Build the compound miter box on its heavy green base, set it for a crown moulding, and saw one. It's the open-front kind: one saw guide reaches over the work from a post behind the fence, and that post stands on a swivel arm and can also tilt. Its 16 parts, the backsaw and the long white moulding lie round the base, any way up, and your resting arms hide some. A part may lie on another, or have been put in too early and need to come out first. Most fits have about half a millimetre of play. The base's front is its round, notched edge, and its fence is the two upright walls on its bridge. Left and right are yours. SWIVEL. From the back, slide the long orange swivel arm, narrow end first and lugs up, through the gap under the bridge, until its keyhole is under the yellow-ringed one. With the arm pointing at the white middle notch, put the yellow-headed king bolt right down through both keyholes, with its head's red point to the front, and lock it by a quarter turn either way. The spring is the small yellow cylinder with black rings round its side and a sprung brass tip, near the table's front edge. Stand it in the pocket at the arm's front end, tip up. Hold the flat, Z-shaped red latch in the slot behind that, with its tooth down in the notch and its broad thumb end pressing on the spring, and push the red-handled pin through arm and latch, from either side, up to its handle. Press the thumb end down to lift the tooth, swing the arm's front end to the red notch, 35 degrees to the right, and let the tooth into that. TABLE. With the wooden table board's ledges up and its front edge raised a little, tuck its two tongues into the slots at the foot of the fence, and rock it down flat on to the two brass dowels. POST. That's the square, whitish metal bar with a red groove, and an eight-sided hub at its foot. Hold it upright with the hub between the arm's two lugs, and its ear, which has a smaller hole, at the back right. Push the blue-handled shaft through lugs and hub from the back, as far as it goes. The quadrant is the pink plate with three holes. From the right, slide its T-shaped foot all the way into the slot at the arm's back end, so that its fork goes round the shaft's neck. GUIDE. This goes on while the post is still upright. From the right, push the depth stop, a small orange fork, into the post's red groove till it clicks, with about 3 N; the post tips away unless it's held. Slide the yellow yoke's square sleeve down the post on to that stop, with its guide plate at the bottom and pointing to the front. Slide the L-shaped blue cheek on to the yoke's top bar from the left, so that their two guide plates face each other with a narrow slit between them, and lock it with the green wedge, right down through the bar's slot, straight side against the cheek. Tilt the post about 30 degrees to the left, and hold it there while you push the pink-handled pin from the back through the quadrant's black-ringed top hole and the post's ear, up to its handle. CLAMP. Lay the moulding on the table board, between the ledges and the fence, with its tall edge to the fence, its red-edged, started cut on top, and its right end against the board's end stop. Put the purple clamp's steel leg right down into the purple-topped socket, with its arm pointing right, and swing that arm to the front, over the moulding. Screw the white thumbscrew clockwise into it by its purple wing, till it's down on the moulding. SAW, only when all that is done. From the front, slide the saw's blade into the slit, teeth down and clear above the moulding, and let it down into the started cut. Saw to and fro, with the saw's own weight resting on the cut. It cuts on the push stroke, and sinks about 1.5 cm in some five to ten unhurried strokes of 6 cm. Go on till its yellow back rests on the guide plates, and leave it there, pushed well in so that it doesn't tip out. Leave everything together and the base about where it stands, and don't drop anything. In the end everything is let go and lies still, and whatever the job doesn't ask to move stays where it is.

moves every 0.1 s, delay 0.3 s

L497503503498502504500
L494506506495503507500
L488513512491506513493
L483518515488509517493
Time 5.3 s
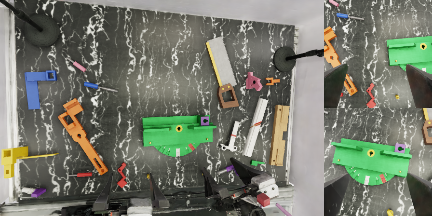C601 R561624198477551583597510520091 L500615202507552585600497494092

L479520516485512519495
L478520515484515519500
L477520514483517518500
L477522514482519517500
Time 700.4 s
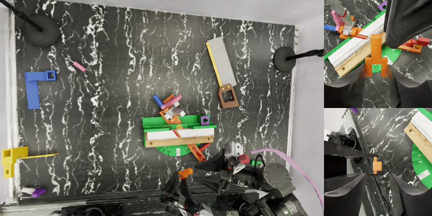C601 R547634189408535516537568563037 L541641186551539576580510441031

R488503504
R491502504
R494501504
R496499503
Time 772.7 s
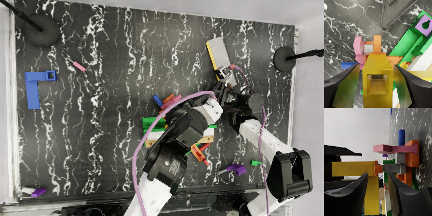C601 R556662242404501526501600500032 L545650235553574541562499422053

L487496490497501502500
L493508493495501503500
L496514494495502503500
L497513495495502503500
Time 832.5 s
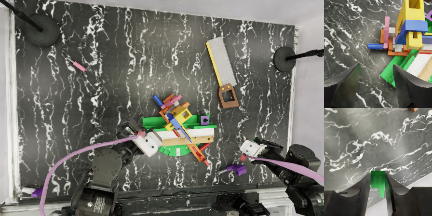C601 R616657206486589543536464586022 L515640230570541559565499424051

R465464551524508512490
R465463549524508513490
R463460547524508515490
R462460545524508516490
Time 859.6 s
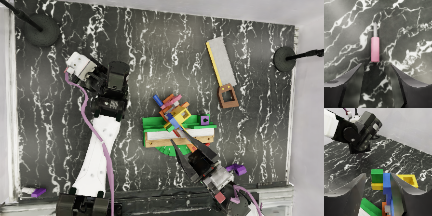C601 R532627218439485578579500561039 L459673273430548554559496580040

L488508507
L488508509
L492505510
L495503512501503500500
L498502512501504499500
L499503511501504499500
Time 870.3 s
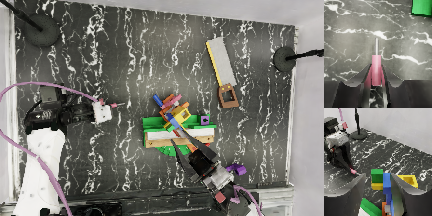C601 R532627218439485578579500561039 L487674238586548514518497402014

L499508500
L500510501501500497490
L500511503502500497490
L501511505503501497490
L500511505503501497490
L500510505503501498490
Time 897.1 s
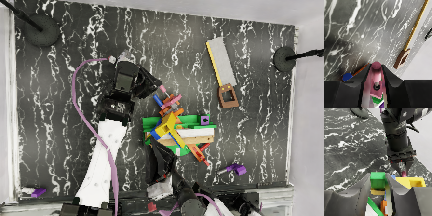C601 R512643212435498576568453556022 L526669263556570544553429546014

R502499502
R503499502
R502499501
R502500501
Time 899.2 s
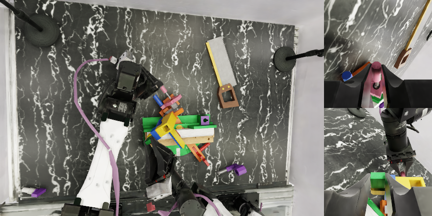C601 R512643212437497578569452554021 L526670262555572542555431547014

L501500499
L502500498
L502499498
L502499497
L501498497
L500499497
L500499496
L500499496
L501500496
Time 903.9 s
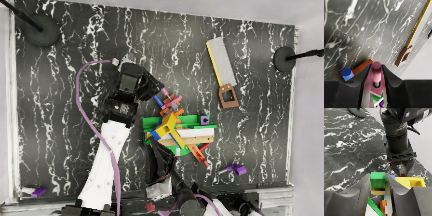C601 R512643212437497577569452554022 L528670260556572540555431547014

hold
hold
L501499499501500500490
L501498499502499501490
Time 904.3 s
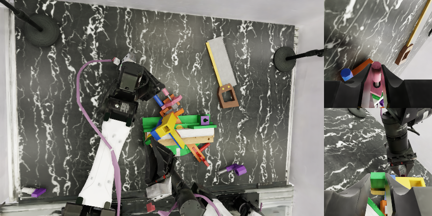C601 R512643212437497577569452554022 L528670260558572539555431547014

L501498498503499501490
L502498498503499501490
L502498497503499501490
L503497496503499501490
L502497497503498502490
L499496498504497503490
L499496498504497503490
L500496497503497503490
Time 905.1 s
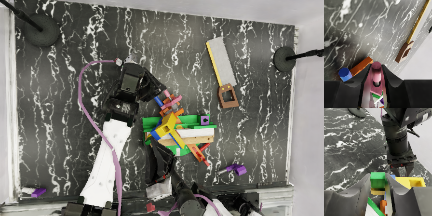C601 R512643212437497577569452554022 L530670259560571537555430546013

L500497497503497503490
L500497497502497503490
L500497497502497504490
L499497497502497504490
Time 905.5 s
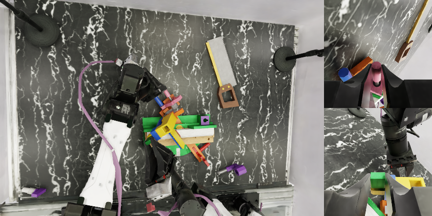C601 R512643212437497577569452554021 L530670259560570538555429545013

L500497497502497504490
L500497497502497504490
L499497498502497503490
L499498499501497502490
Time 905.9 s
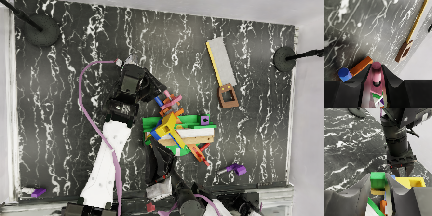C601 R512643212437497577569452554021 L530670259560570539555429544013

L498499501
L495498505
L492498508501497501490
L493498508502497501490
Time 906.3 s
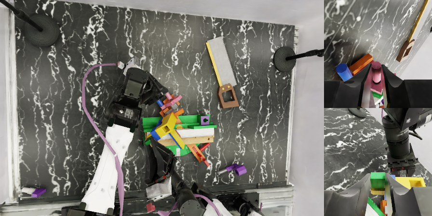C601 R512643212437497577569452554022 L532670256558571539556430544014

L495498507
L496498506
L496498506
L497498505
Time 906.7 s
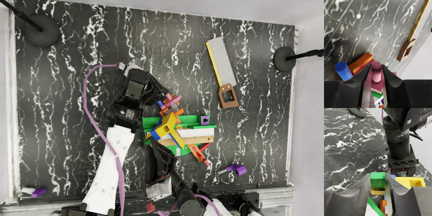C601 R512643212437497577569452554022 L532670256558572539556430545014

L498499504
L499498504
L500498503
L501499502
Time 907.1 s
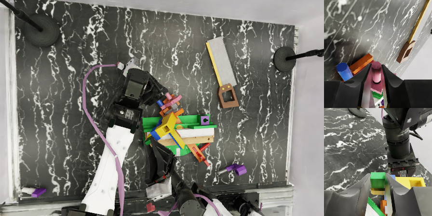C601 R512643212437497577569452554022 L531670257557572540556431545014

L501499502
L501499501
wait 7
L502499498500501499490
L504500495
L504500495
L505500493
L506501491
L506501490
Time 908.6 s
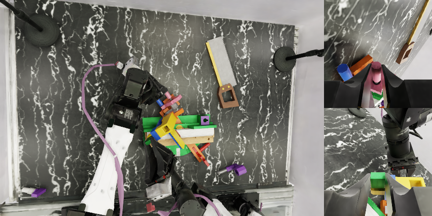C601 R512643212437497577569452554022 L531669257557571541556430545014

L506501490
L505501491497500499490
L505501491497500499490
L505501491497500499490
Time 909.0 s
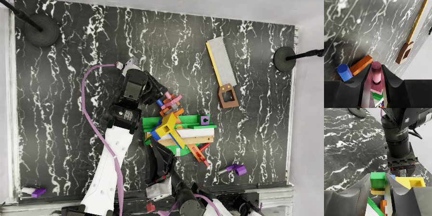C601 R512643212437497577569452554022 L531669257557570542555429543014

L505501491497500499490
L505502491496500499490
L505502491496500500490
L505501491497500500490
L504501492497501500490
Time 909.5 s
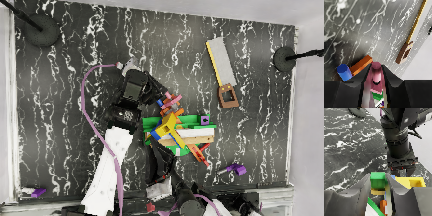C601 R512643212437497577569452554022 L531669257557570543555429543014

L503501493
L501501496
L500501498
L499501498
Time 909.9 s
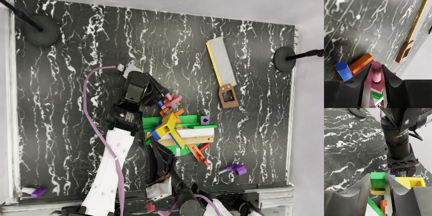C601 R512643212437497577569452554022 L532669255557571541555429544014

hold
hold
L500500498
L501500497
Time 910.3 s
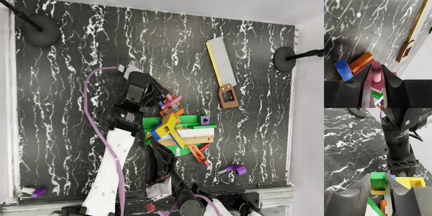C601 R512643212437497577569452554022 L532669255557571541555430545014

L501500497
L501500497
L501500497
L501500497
L501500497
L501500497
L501500498
L501500498
L501500498
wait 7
L500500499
L499499501
L499499500500500500525
L499499501500500500525
L500500501500500500523
L498502506
L496506510503498502500
L494506511503497502500
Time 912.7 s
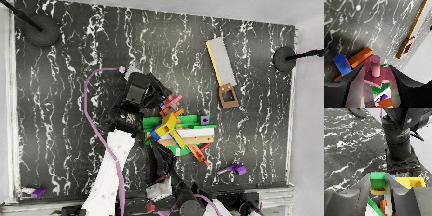C601 R512643212437497577569452554022 L533668252559571538555430546037

L495506511503497502500
L490500507503497502500
L485493503503498502500
L482488497502498501500
L479480494
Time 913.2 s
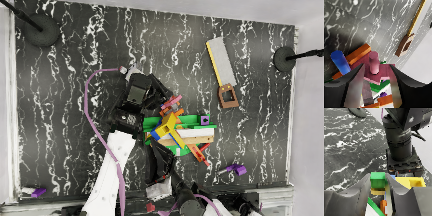C601 R512643212437497577569452554022 L533668252559571538555430545037

L482481496
L488487498
L493496498
L496504497
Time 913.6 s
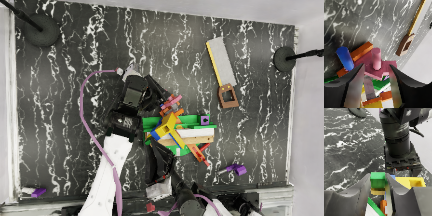C601 R512643212437497577569452554022 L529664252558571540555429545037

L496504497
L496504497
L496504497
L497503498
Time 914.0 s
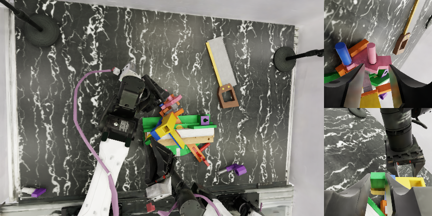C601 R512643212437497577569452554022 L529662252558570541555429544037

L498501499
hold
hold
hold
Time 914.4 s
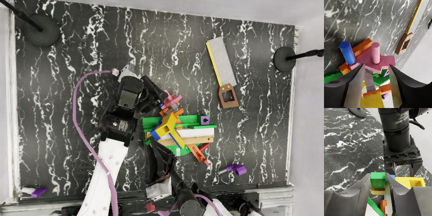C601 R512643212437497577569452554022 L528663251557571540555430545037

hold
R499501499500500499500
R498502499501500498500
R498501499
R498501499
R498501499
R498502499
R498501499
R498501499
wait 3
R500500501500500500490
R500499500
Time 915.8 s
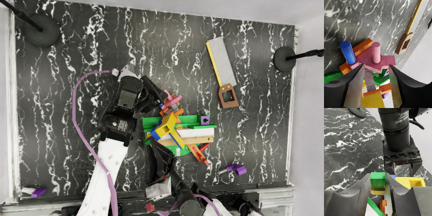C601 R512643212437497577568451554021 L528663251558571540555430545037

R500499500500500501525
R500499499500499501525
R499499499500499501521
R499499498
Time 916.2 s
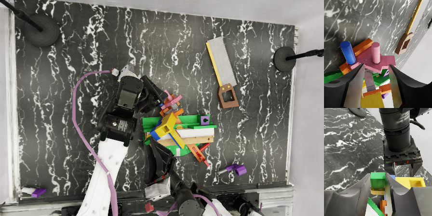C601 R512643212437497577568450554024 L528663251558571540555430545037

R498499498
R498499498
R498499498
R503500491
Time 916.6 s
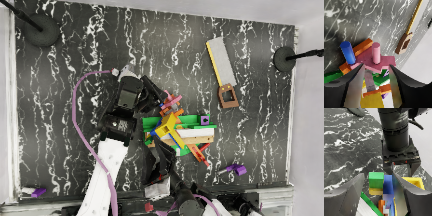C601 R512643212437497578568450553045 L528663251558571540555430545037

R508500487
R512500485
R511498486
R510492486
R509492488500500503500
R511494487
R511494488
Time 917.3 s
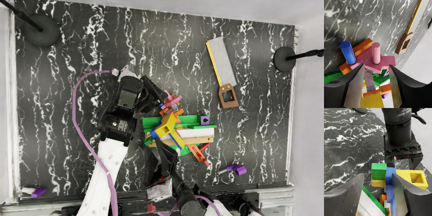C601 R514645210436498577567449554045 L528663251558571540555430545037

R511494488500501503500
R511493489500501503500
R510493490500501503500
R508493492500501503500
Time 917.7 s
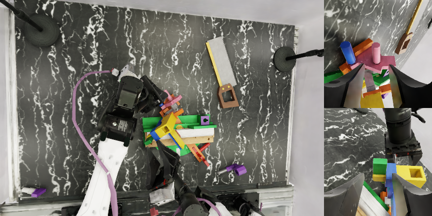C601 R516645207436499577566449555045 L528663251558571540555430545037

R507493494500501503500
R506495495
R506495495
R506495496
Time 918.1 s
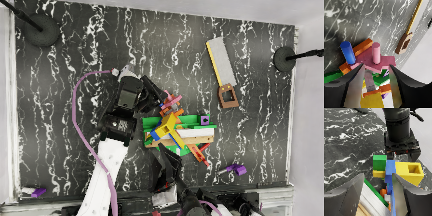C601 R516644206436498577567449555045 L528663251558571540555430545037

R506495496
R505495496
R503496498
hold
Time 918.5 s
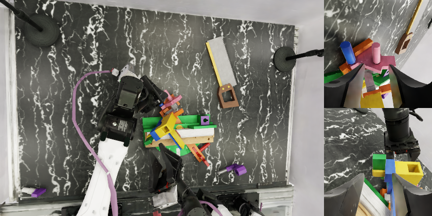C601 R517644205436498577567450554045 L528663251558571540555430545037

hold
R500503500
R500502500
R500502500
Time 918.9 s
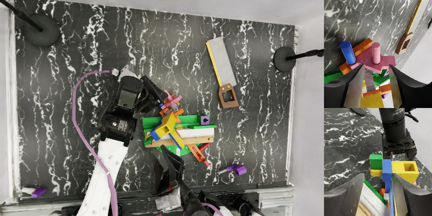C601 R518643204437496577569451554045 L528663251558571540555430545037

R500502500
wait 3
L498501505501500500462
L497503510502499500462
L497505514502499500475
L496508517
L497512519502499501500
L500515521
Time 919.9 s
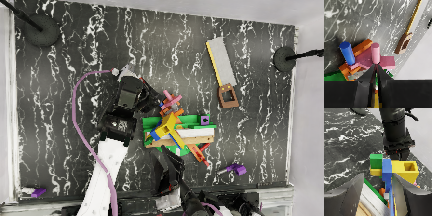C601 R518643204437496577569451554045 L527663252558570541555429544000

L502521520501499501500
L503523517
L503522515
L504519514
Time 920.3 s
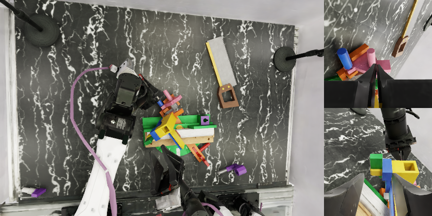C601 R518643204437496577569451554045 L527663255558569543554427543000

L505517514
L506518513
L505518512
L503517510
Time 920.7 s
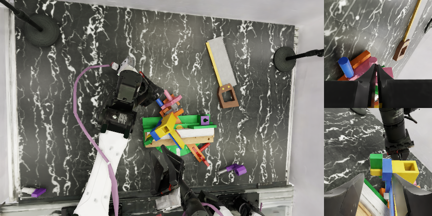C601 R518643204437496577569451554045 L528665257558569544554427543000

L502516509
L502514508
L502514508
L502514508
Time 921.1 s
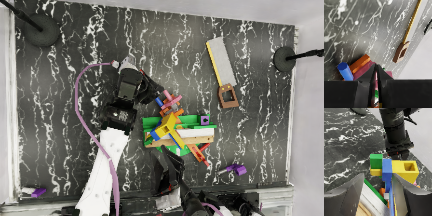C601 R518643204437496577569451554045 L528666258558568544553427542000

L502513506
L501510502
L501503500
L502498500
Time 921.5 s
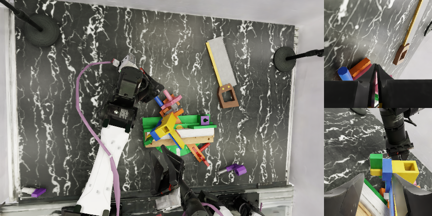C601 R518643204437496577569451554045 L528669260557569544554428543000

L502497500
L501497500
hold
hold
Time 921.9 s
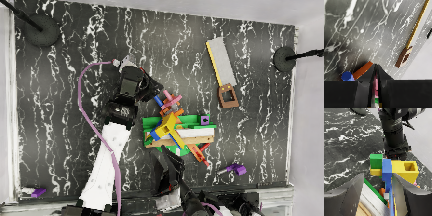C601 R518643204437496577569451554045 L529670260556570544554428544000

hold
L501499497
L503499495
L504500494
L505500492500501499500
L504501491
L503501489499502499500
L503501488
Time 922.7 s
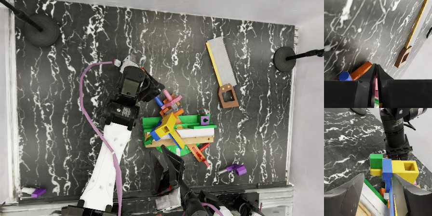C601 R518643204437496577569451554045 L530670260557569544554428543000

L504499488498502499500
L503499488498502499500
L503499488498502499500
L503499489498502499500
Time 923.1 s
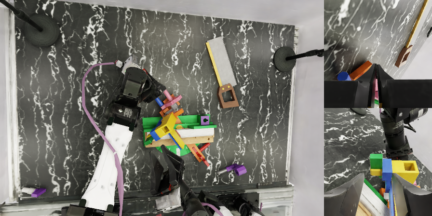C601 R518643204437496577569451554045 L531671260557569544554428543000

L503499488498502499500
L503499488498502499500
L503499489498502499500
L503498489498502499500
L503498489498502499500
L503499490497502499500
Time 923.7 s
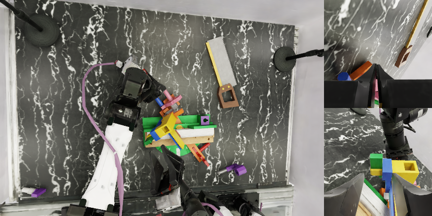C601 R518643204437496577569451554045 L531671260557569544554428543000

L503500491497502500500
L503501492497502500500
L503501492497502500500
L503500493497502499500
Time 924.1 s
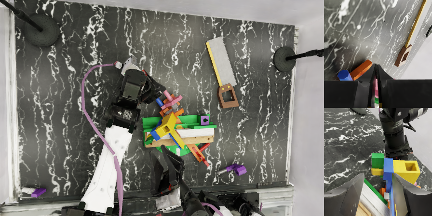C601 R518643204437496577569451554045 L530670259557569545554427543000

L503500494498502499500
L503500494498502499500
L503501494498502499500
L503501494
L503501495
L503501495
L503501495
L503501495
L503501495
L503501495
L503501495
L503501495
L500500500499501500500
L496500504500500500500
L493498508
L491497512501499500500
L491496513
L489492518
L486486523503499500500
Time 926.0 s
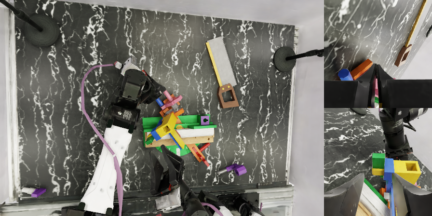C601 R518643204437496577569451554045 L530670259557570544554428544000

L487487523504499499500
L488493523505498500500
L487502523506497501500
L484504528508494503500
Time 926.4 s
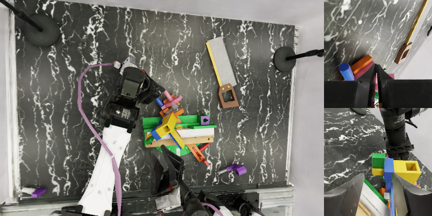C601 R518643204437496577569451554045 L529666258558571540554430546000

L483504532510493504500
L483504534510493504500
L484503533510493504500
L486503531510493504500
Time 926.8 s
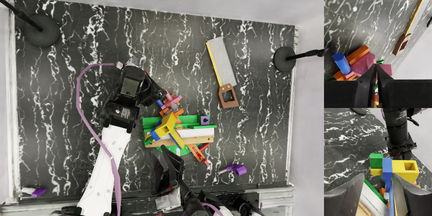C601 R518643204437496577569451554045 L531666255562571535554430547000

L487503525508494503500
L491500518507495502500
L497498511505498501500
L501497505503499500500
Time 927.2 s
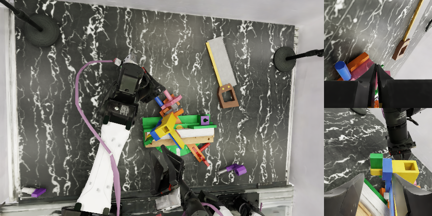C601 R518643204437496577569451554045 L528667260558570540554429546000

L502498501
L503499499
L502500497
L502500497
